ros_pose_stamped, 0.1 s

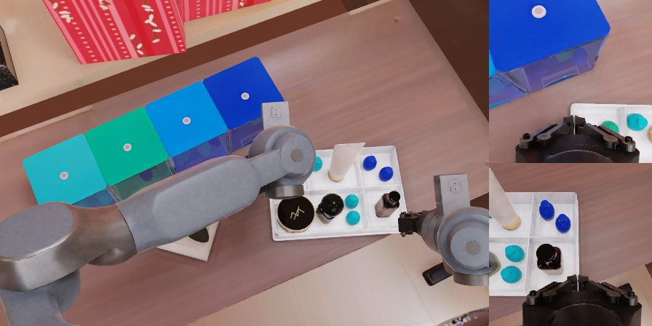R 293 -281 27, 36 -8 -93, -23 -97 0, 3. L 472 -63 28, 31 -8 -95, -23 -97 0, 3. Camera 114 98 1044, 34 -11 -93, -29 -96 0
right_pose: {position: {x: 0.2930, y: -0.2809, z: 0.0268}, orientation: {x: 0.975, y: -0.115, z: 0.188, w: 0.021}}
right_gripper: {position: 0.0025}
left_pose: {position: {x: 0.4718, y: -0.0632, z: 0.0284}, orientation: {x: 0.980, y: -0.116, z: 0.161, w: 0.021}}
left_gripper: {position: 0.0026}

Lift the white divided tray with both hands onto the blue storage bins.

right_pose: {position: {x: 0.2941, y: -0.2817, z: 0.0313}, orientation: {x: 0.975, y: -0.115, z: 0.188, w: 0.022}}
right_gripper: {position: 0.0000}
left_pose: {position: {x: 0.4714, y: -0.0624, z: 0.0333}, orientation: {x: 0.980, y: -0.112, z: 0.165, w: 0.020}}
left_gripper: {position: 0.0000}
